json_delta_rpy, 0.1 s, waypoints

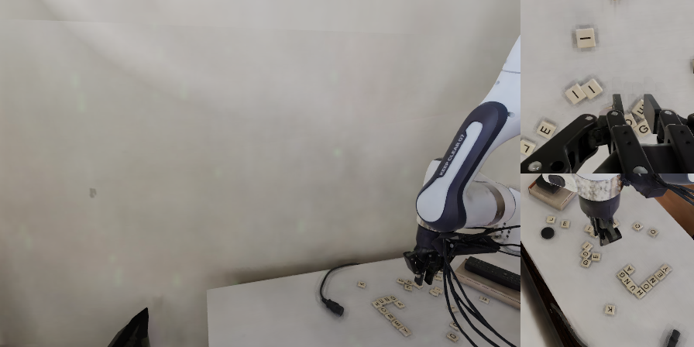R 490 -108 51, 0 -1 -100, 25 97 -1, 26. Camera 113 523 545, 89 -34 -30, -36 -93 0

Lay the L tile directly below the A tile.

{"arm": {"position": {"x": 25.6, "y": -68.8, "z": -8.3}, "rotation": {"roll": 0.6, "pitch": -0.2, "yaw": -7.4}}}
